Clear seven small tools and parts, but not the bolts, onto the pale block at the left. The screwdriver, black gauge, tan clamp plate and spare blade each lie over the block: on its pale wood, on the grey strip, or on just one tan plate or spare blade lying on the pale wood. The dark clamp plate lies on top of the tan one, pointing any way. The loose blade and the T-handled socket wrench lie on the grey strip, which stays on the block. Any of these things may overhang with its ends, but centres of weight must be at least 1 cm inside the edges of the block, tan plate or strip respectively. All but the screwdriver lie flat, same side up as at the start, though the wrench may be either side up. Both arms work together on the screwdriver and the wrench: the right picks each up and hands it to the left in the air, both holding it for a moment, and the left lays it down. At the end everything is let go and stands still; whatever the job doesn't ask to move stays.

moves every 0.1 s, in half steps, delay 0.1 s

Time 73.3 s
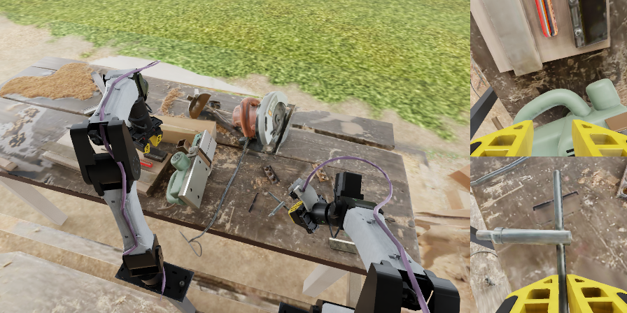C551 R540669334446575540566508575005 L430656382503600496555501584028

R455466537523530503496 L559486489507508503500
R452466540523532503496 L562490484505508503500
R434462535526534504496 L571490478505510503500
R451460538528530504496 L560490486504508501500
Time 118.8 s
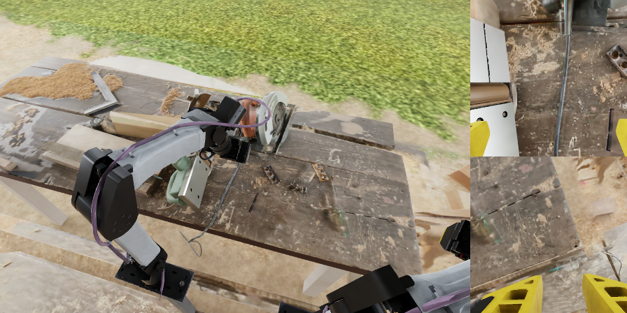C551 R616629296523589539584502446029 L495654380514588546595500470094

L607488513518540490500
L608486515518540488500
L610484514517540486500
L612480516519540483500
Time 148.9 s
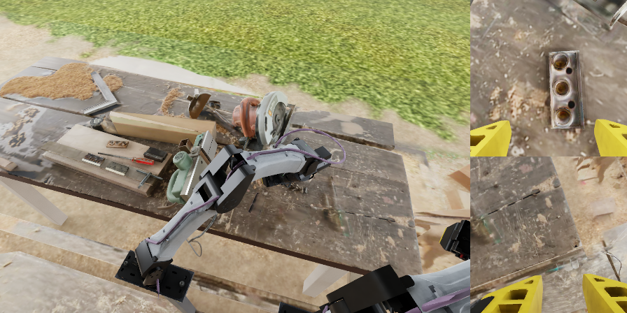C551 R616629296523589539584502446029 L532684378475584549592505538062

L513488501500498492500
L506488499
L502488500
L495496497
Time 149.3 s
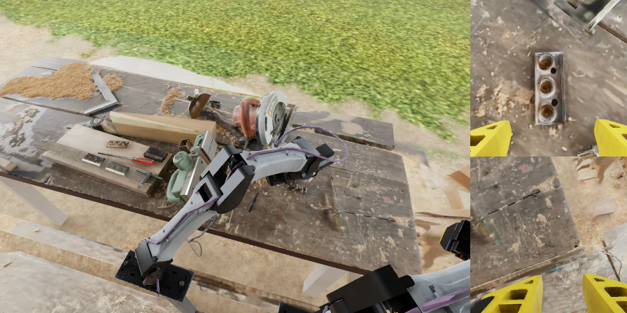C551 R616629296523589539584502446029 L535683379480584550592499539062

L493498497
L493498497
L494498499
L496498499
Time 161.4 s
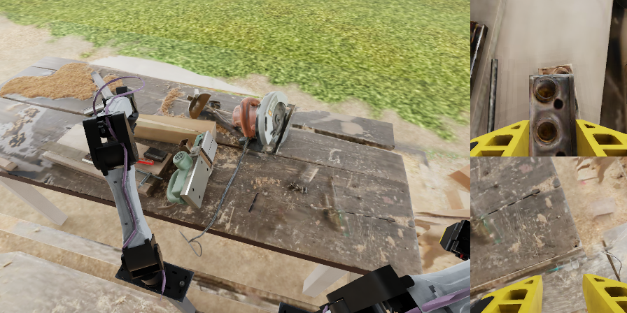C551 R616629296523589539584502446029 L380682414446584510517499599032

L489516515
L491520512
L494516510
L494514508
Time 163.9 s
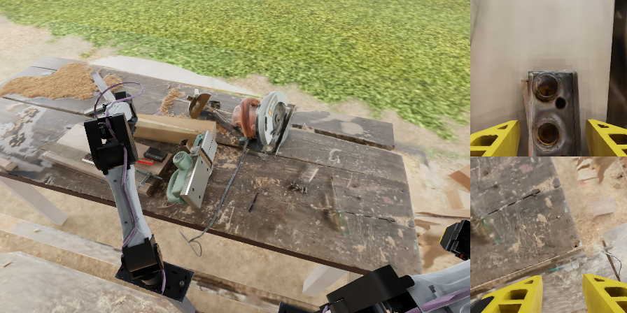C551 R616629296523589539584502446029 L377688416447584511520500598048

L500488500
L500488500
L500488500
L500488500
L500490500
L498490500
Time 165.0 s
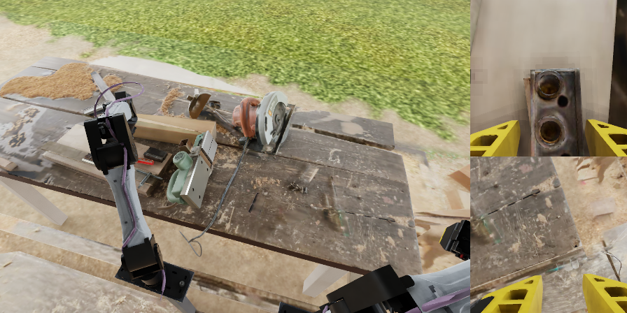C551 R616629296523589539584502446029 L377688416447584510520500598048

L498490502
L498492502
L498492502
L503464495
L507436486
L516406472502514498500
L525392457501528494500
L536396441493540489500
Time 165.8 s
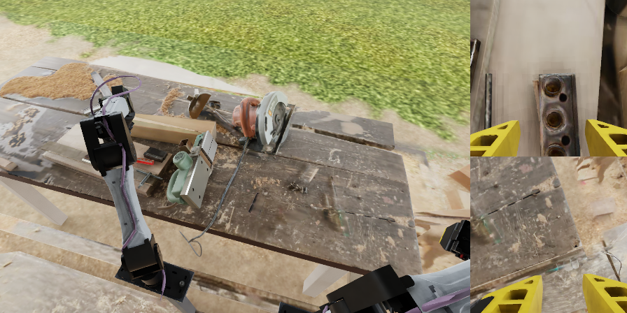C551 R616629296523589539584502446029 L378678414447584514522498597048

L542408431489548486500
L547424428484554485500
L553436425482556484500
L557440424480558482500
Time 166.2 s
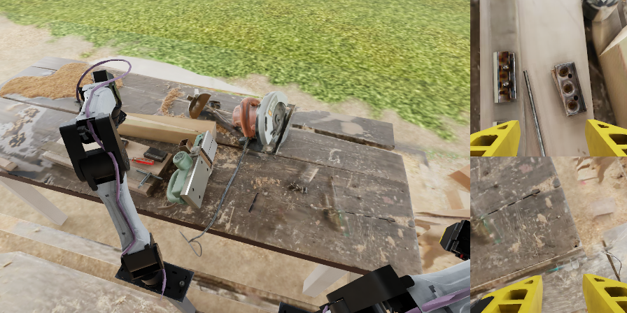C551 R616629296523589539584502446029 L383657405455586525542496591048

L558438423480558484500
L560442421478558484500
L560446421476558485500
L545474445480542486500
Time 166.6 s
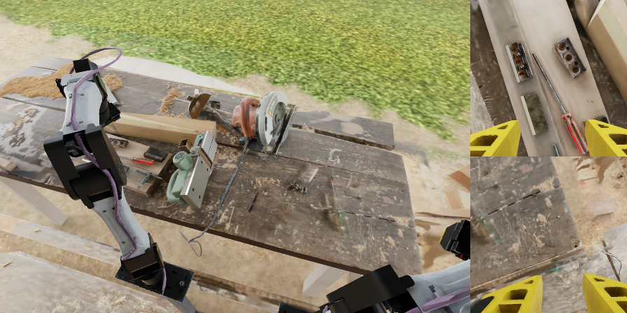C551 R616629296523589539584502446029 L390641392468590531566498575048

L530496471485528489500
L519514492490516492500
L512518499492510494500
L507514503495506497500
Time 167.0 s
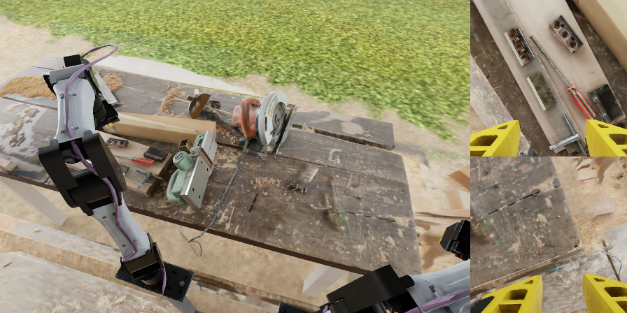C551 R616629296523589539584502446029 L393638388474592530573499568048

L505514505
L503512505
L501512506
L501512506
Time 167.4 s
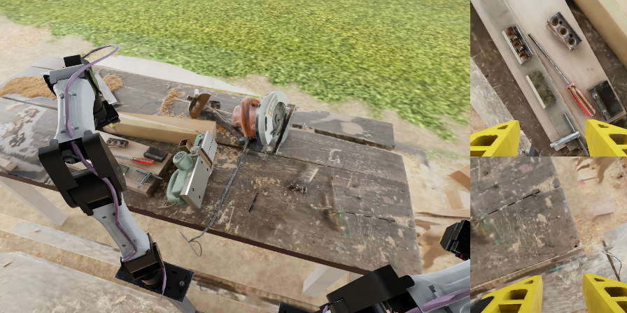C551 R616629296523589539584502446029 L394638388475592529574499567048

L501512504
L501510504
L500506502
L498504502
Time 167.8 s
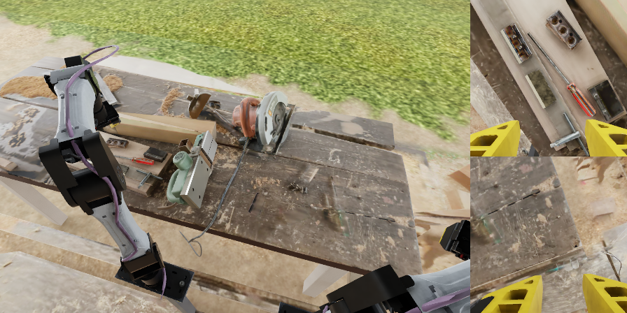C551 R616629296523589539584502446029 L394639388476593529574499567048

L498504500
L500502500
hold
hold
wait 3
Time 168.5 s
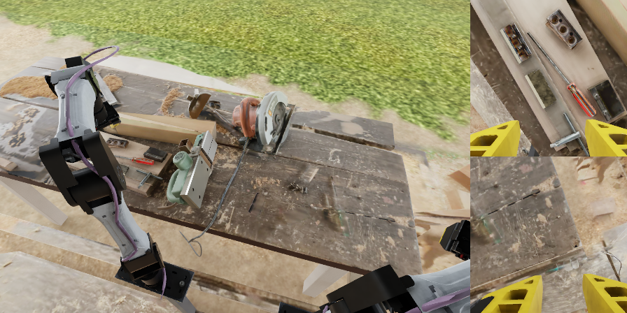C551 R616629296523589539584502446029 L394640388476593528574499567048

hold
hold
hold
hold
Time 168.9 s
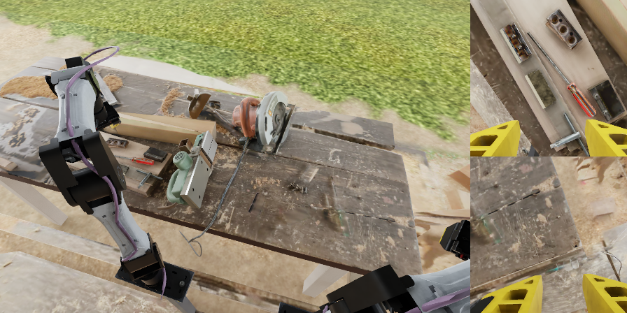C551 R616629296523589539584502446029 L394640388476593528574499567048

hold
hold
hold
hold
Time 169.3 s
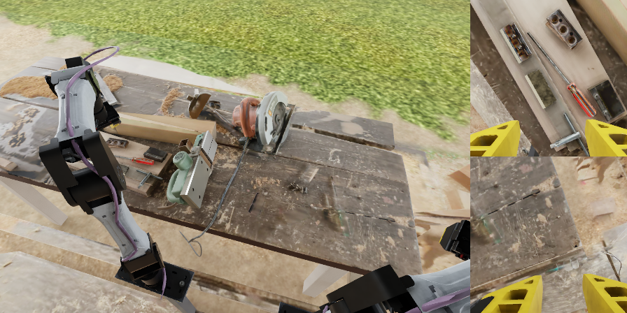C551 R616629296523589539584502446029 L394640388476593528574499567048

done
